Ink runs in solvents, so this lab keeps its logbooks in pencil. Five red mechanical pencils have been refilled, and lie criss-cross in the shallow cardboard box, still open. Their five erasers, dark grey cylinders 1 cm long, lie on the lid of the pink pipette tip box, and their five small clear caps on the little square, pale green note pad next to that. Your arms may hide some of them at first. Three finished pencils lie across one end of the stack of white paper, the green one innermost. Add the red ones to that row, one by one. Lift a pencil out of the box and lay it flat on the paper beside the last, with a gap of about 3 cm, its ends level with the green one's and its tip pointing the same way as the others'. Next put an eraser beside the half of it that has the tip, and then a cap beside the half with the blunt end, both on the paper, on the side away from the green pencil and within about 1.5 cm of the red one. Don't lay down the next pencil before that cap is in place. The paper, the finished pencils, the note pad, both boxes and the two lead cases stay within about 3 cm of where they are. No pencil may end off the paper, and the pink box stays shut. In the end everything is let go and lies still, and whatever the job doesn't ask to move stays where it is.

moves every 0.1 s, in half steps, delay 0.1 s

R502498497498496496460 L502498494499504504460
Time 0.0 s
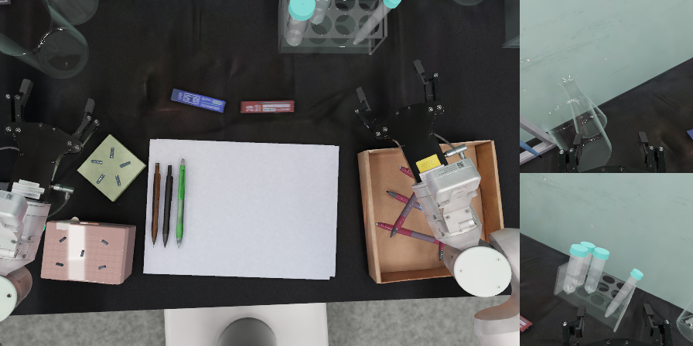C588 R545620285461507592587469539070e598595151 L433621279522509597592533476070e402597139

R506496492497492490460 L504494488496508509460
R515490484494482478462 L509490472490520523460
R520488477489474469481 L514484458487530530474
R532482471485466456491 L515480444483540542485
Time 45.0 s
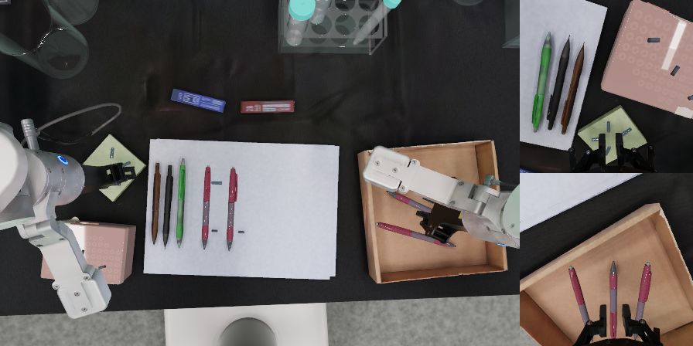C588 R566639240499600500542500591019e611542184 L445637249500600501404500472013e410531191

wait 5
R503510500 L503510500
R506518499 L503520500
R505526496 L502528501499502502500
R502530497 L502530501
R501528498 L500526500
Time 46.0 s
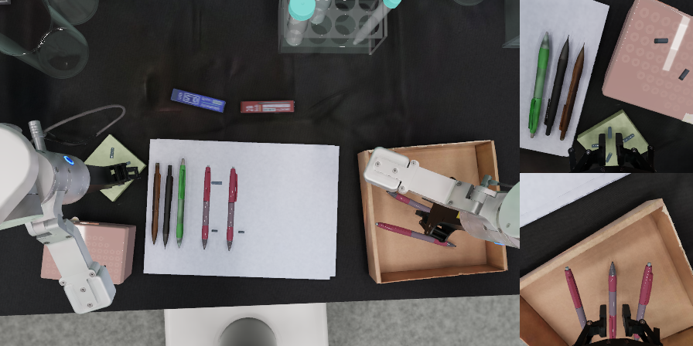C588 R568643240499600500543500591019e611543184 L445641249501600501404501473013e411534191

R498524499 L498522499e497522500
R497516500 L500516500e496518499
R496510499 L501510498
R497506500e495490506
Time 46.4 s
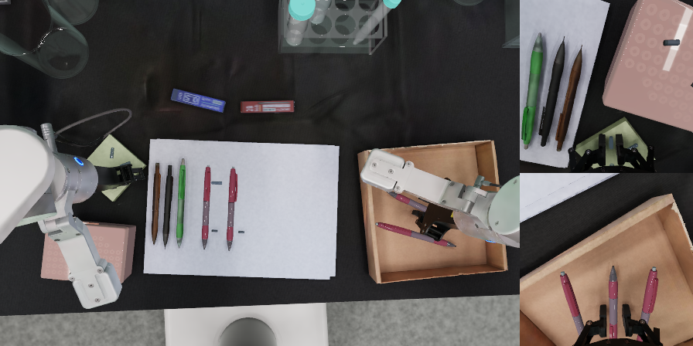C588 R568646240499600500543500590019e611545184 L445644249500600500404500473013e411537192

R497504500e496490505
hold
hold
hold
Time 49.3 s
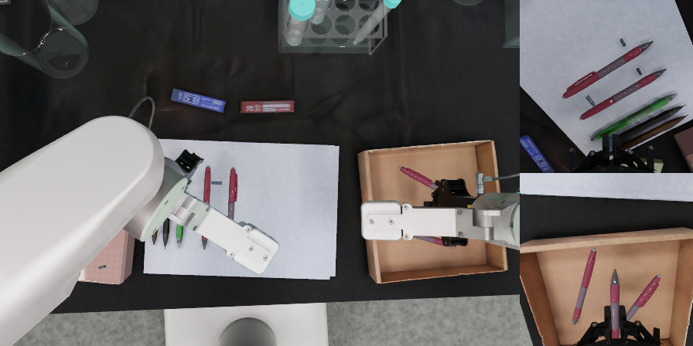C588 R566635239499600499490501599009e610532185 L476636248499600501451500413004e426537197

R489480502500408500492 L614510496500436497497
R489482504503410500492 L596520495500446497497
R488484503501412498492 L550534497498468499497
R486486502500414500492e498500503 L515544496498488499497
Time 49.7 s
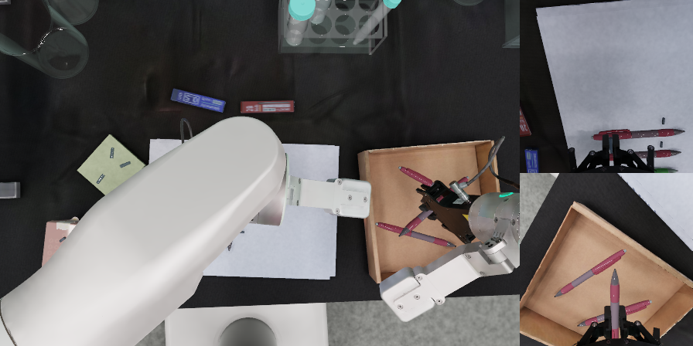C588 R564632239500600499430501571009e608528186 L495639248499600501492501400004e440544199

R486488505502426501492e499506502 L494534501
R489492502502438501492 L497520498
R490496500500450500492 L503506500
R489494502500460500492 L503502500
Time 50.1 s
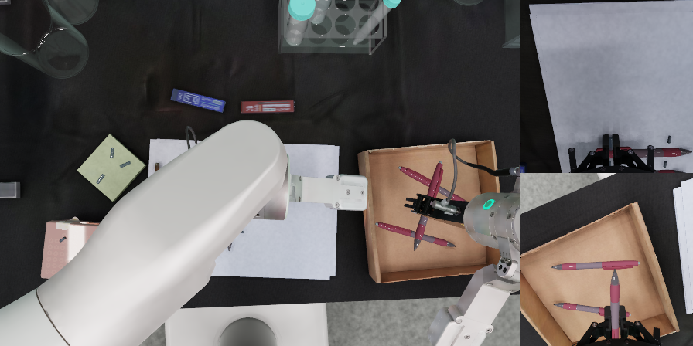C588 R561631239500600499403501522009e608528187 L495645248499600500496500400004e442548199

R494496505502474501492
R496498505502484501492
R499498504500492500492
hold
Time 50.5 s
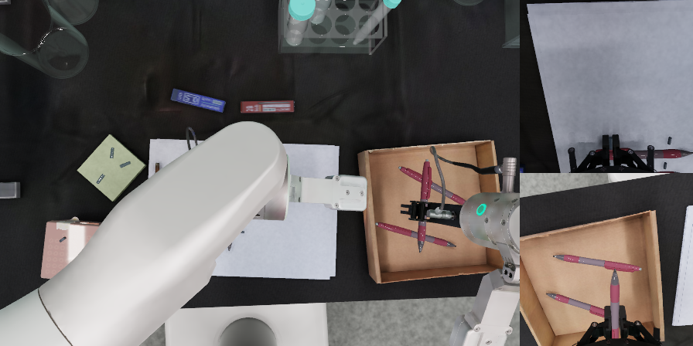C588 R560631239500600499400500509009e607527187 L495645247499600500496500400004e442549199

Re504508498
Re505508496
hold
hold
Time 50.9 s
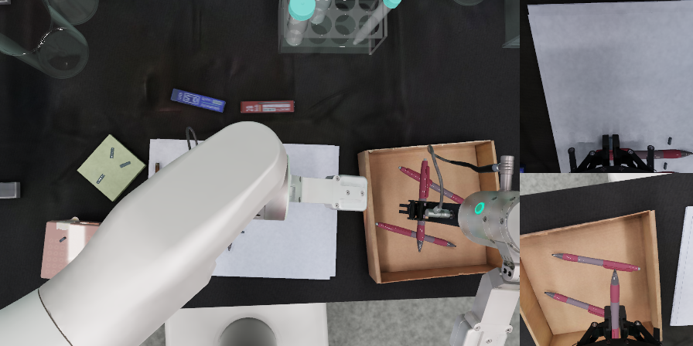C588 R560630240500600499400500508009e607528188 L495645247499600500496500400004e442549199

hold
hold
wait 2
L499500502500500500514
R498500499 L499498502500500500510
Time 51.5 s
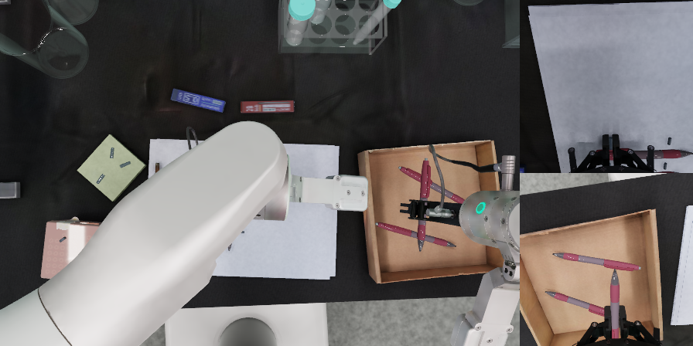C588 R560630240500600499400500508009e607528187 L496645248499600500496500400005e442549199

R497498500 L499494502500500500507
R496498499 L500490500
R491496498 L498478499
R488494499 L497466500
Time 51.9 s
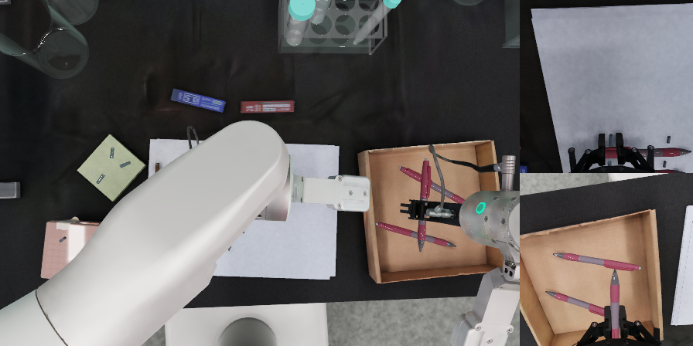C588 R560630239500600498400501509009e607528188 L496643247499600500495500400013e441547199

R479494501 L477460490500496500500
R469494501 L457460477500492500500
R453496499 L423462462501488498500
R441498498 L406460449501486498500
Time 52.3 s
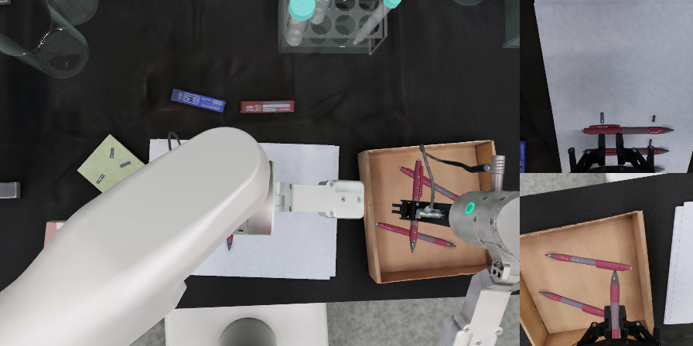C588 R555629240500600499400500509009e604528190 L488635243500600501501501400013e429542197

R414504495502496501492 L390462439500484500500
R392508493 L387464437500484500500
R374514490500494500492 L387470437500484500500
R370518492498494499492 L392472438500484500500
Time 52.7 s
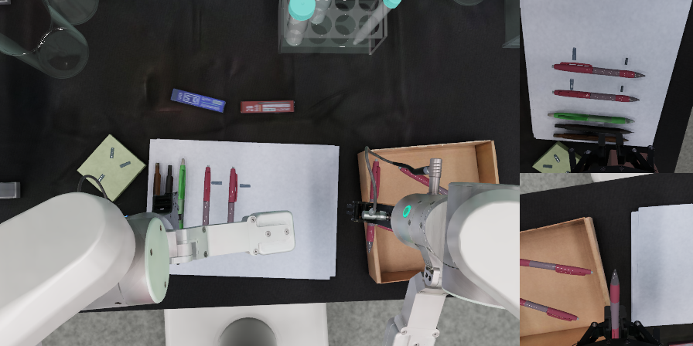C588 R536630239500600500400500508009e593529197 L466629231499600501512501401013e407537189

R373522492498494499492 L405478446500486500500
R380524492500494500492 L417482454500488500500e432472438
R398524493 L433490462500490500500e450474450
R410522492 L443494472500492500500
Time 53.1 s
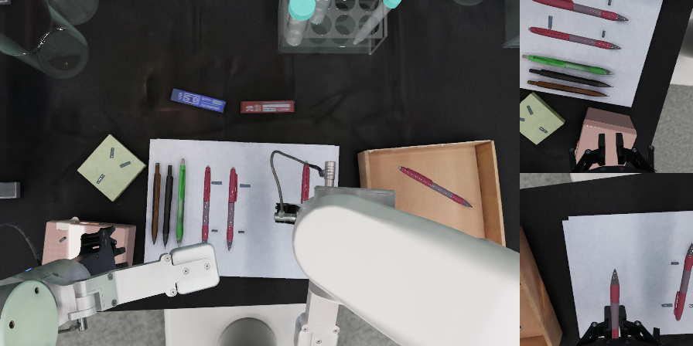C588 R515634239500600500400500506009e579532205 L451625222500600500520501402013e393534178

R429520494 L465500481
R442518494500496500492 L477504487
R464516495 L490504493
R478512496e470498503 L495502496
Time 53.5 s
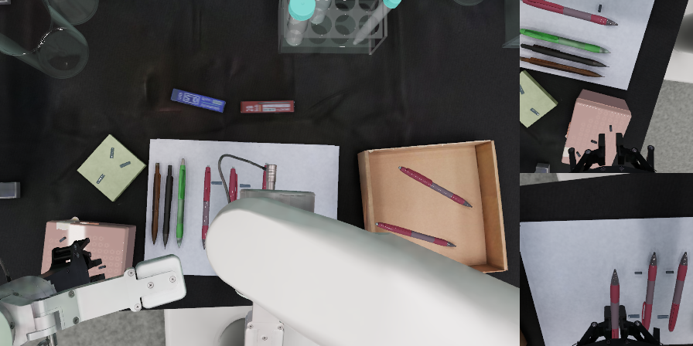C588 R502638238500600500400500504009e567535207 L445625218500600500522500402013e388532173

R490508497e482494501 Le503486502
R496500502 Le503486502
hold
hold
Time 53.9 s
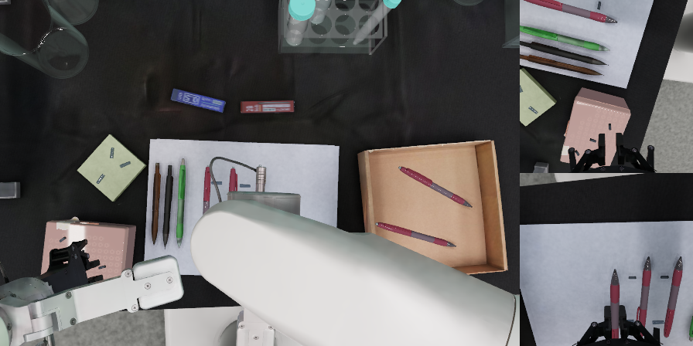C588 R501639238500600499400500504009e565535208 L444625218500600501522501402013e388531172

hold
hold
hold
hold
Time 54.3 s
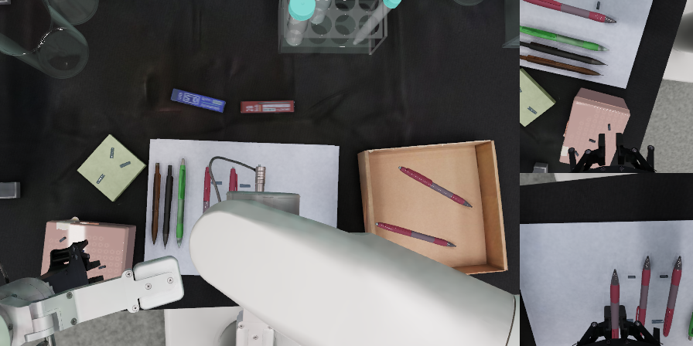C588 R501639238500600500400500504009e565535208 L444625218500600500522500402013e388531173

hold
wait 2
R499508502 L500510500500496500500
R498516503 L500518500502492501500
R499524502 L500528497500494500500
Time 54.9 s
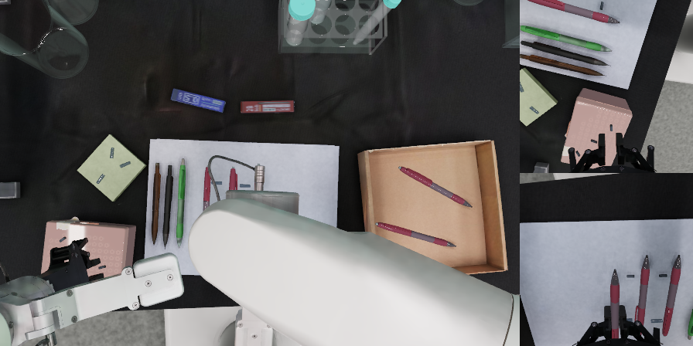C588 R501640238500600500400500505009e564536208 L444627219499600501525502403013e388531173

R498528499 L501532496498496499500
R500524497 L501530496e508502509
R501520496 L501524496e510496510
R501514498 L497514500
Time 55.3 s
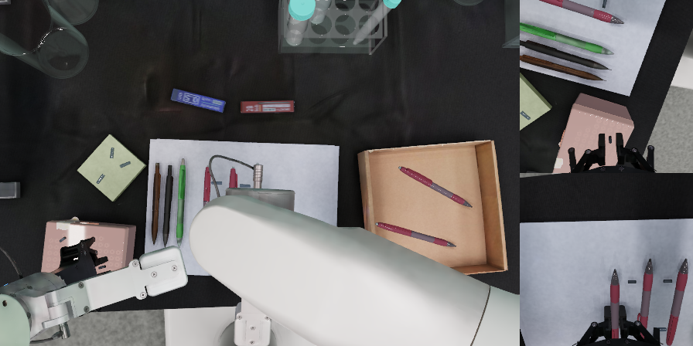C588 R500643239500600500400500504009e563538208 L445632218500600501527501404013e388534174

R501510498 L498508499
R500506497 L500504497
R500504497 L500504497
L500504497
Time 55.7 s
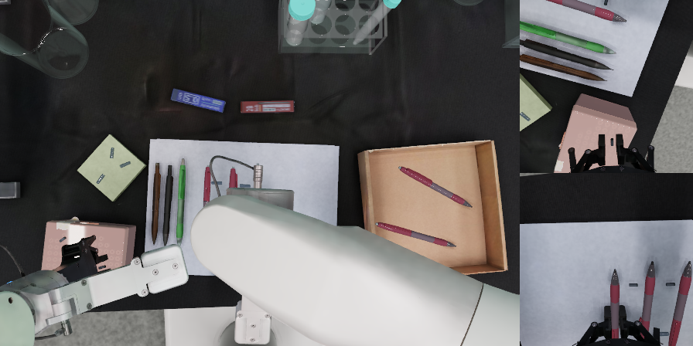C588 R500645238500600500400500504009e562539208 L444633219500600501527501404013e389533174

L500504497
L500502497
L500502497
L500504497
L500504497
R500500500498500499514 L500504497500500500487
R500498500498500499512 L500506497500500500487
R501494498500500500509 L500504497499500502494
R501490498 Le508486506
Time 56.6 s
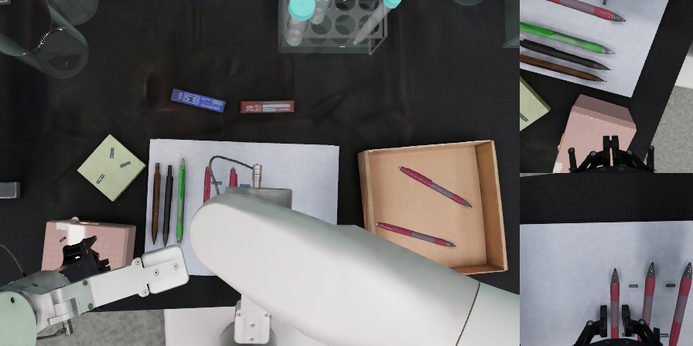C588 R500645238500600499400500504019e562539208 L444633218500600501527501404003e389533175

R502476504 L500496500e506480505
R501464506 L500492500
R524460501500486500500 L500482500
R548464496500472500500 L502472501
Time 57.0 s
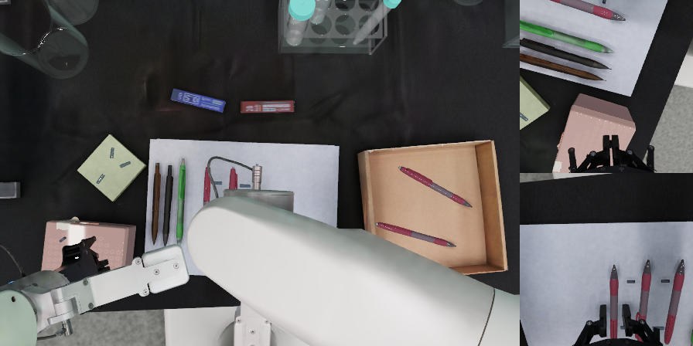C588 R501641237500600499400500502019e565536208 L444633218499600500527500404003e390531175

R585468494501456498500 L527474508501504498498
R606472490500446500500 L552480514501508498498e537474533
R624476486500442500500 L593492520500514500498e568482559
R629478485500440500500 L611502529503518502498
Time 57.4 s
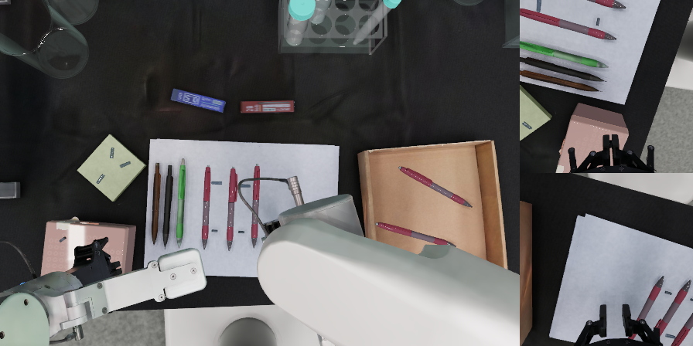C588 R517635235501600500406501466019e578530204 L452629219500600500523500403003e395529179

R632482482500438500500 L628512527503520500498
R630488481499438502500 L632518525500518500498
R623494477497444500500 L630522524500518500498e622504557
R624502476497444500500 L629522522500518500498e628500547
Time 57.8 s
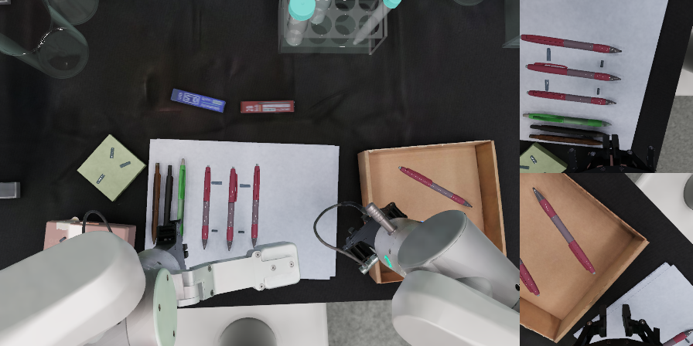C588 R541633233501600501431502428019e598529194 L477632224500600500511500401003e414530192

R621508476497444500500e559462442 L605520524503516502498
R622512475497444498500e547452445 L593520520502514501498
R605516481498452496500e535468457 L573522513500512500498
R575520487498464496500e527490468 L560520510500508500498
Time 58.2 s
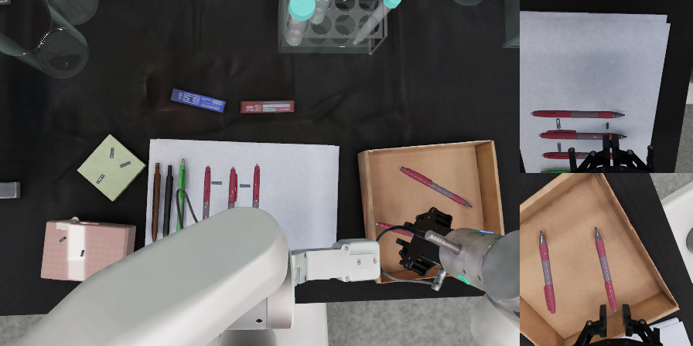C588 R562636229501600501464501407019e609526185 L499636229500600501499501400003e436532199

R536518492498482499500 L535516507
R511514498499492502500 L520512503500504500498
R506510499 L509506502
R504504501e506512495 L504502498
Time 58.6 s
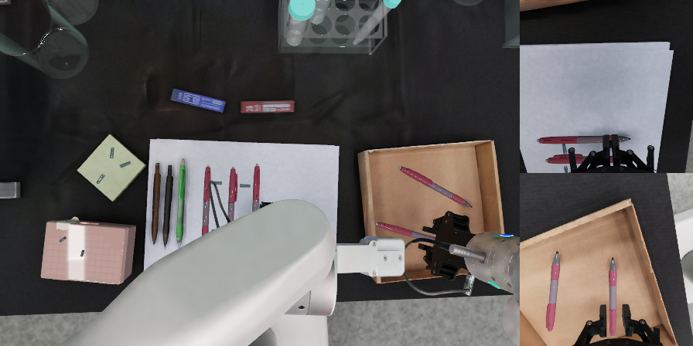C588 R566639227501600500473500404019e611526183 L504639230500600501496501400003e442534199

Re506510495
hold
hold
hold
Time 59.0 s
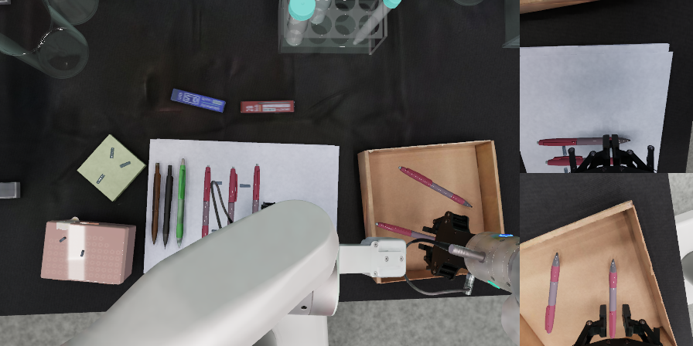C588 R566639227501600500473500404019e612527182 L504639230500600501496501400003e443534199

hold
L499508502
L499514502
L499522502
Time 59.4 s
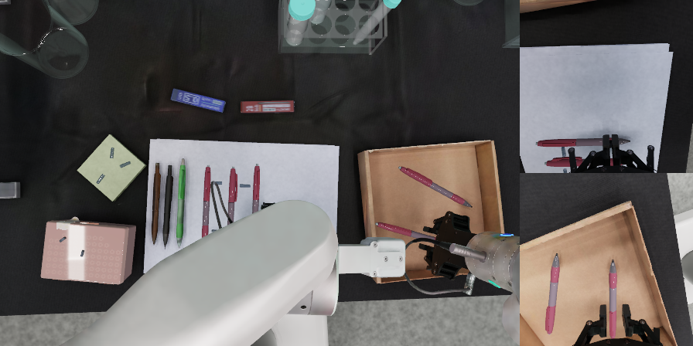C588 R566639227501600500473500404019e612527182 L504640230500600501496501400003e443535199

L500526500
L498524499
L497518500
L499512502
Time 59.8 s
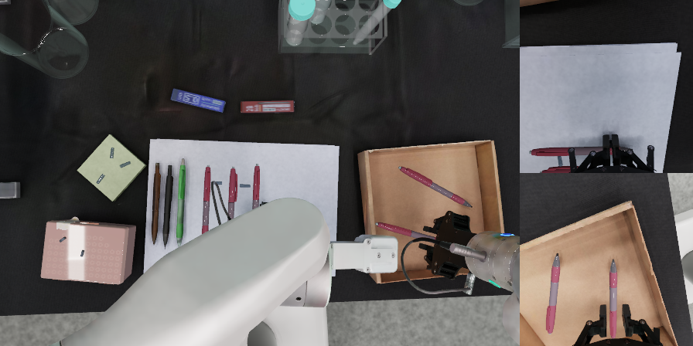C588 R566639228501600500473500404019e612527182 L504644230500600501496501400003e443538200

L500508500
hold
hold
hold
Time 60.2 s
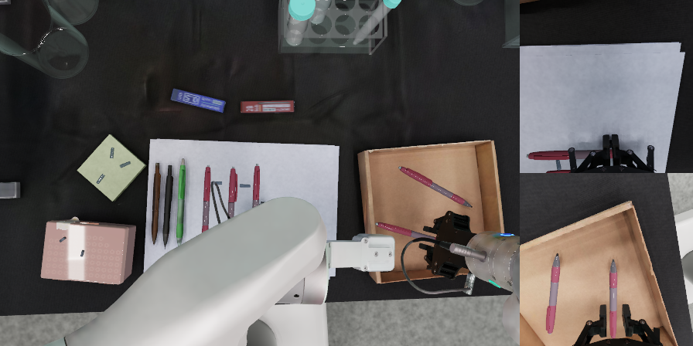C588 R566639228501600500473500404019e612527182 L504645230500600501496501400003e443539200

hold
L500500500500500500514
L500498500500500500511
L500494500500500500508
L500488500
L499474502
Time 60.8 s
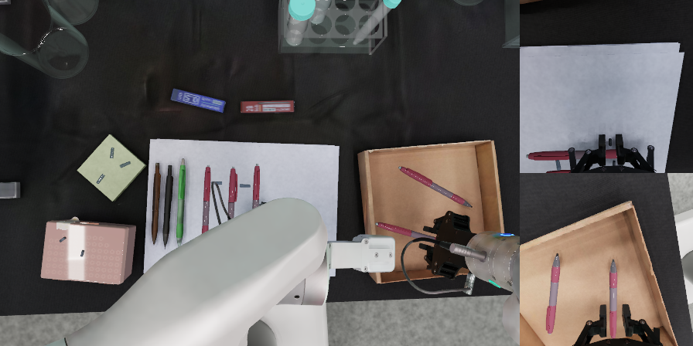C588 R566639228501600500473500404019e612527182 L504645230500600501496501400013e443538199

L500464503
L475464516500494500500
L451468525500488500500
L415474543500480500500
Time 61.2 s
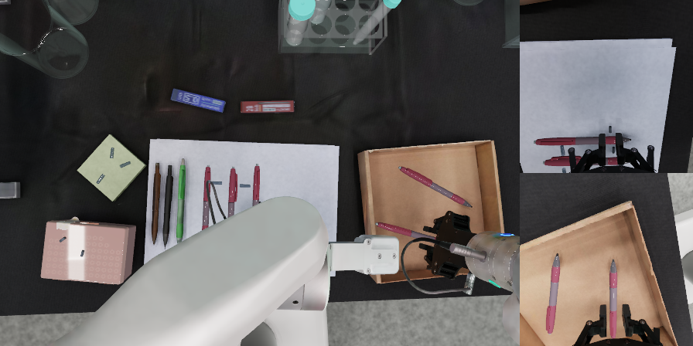C588 R566639228501600500473500404019e612527182 L500639232500600501499501400013e439534199

L394478550500476500500
L378484558500474500500
L375488559500474500500
L376492561502474501500
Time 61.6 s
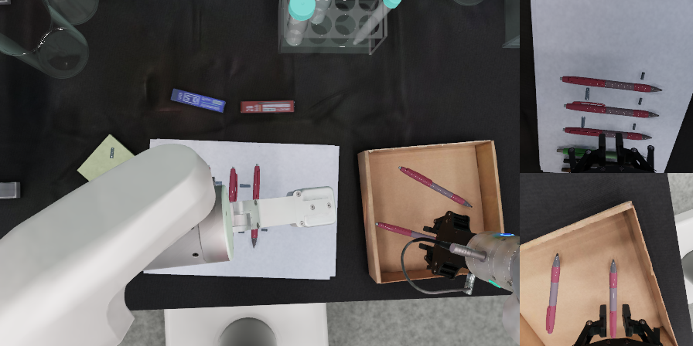C588 R566639228501600500473500404019e612527182 L478636242500600500516500401013e427531197

L381494558502474501500
L395498549500478500500
L406500544500480500500
L426502534500484500500
